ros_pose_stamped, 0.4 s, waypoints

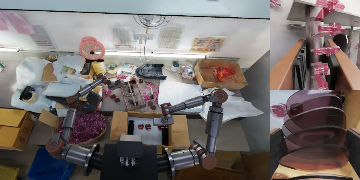R 271 -235 294, 15 -1 -99, 7 -100 2, 60. L 677 138 207, 39 -35 -85, 27 -84 47, 17. Camera -94 -12 1430, 52 0 -86, 4 -100 2
right_pose: {position: {x: 0.2713, y: -0.2353, z: 0.2943}, orientation: {x: 0.997, y: 0.034, z: 0.075, w: 0.008}}
right_gripper: {position: 0.0601}
left_pose: {position: {x: 0.6768, y: 0.1376, z: 0.2071}, orientation: {x: 0.945, y: 0.180, z: 0.165, w: 0.216}}
left_gripper: {position: 0.0166}

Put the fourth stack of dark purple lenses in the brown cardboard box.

right_pose: {position: {x: 0.3047, y: -0.2337, z: 0.1457}, orientation: {x: 0.990, y: 0.028, z: 0.141, w: 0.013}}
right_gripper: {position: 0.0566}
left_pose: {position: {x: 0.6769, y: 0.1378, z: 0.2071}, orientation: {x: 0.945, y: 0.180, z: 0.165, w: 0.216}}
left_gripper: {position: 0.0137}
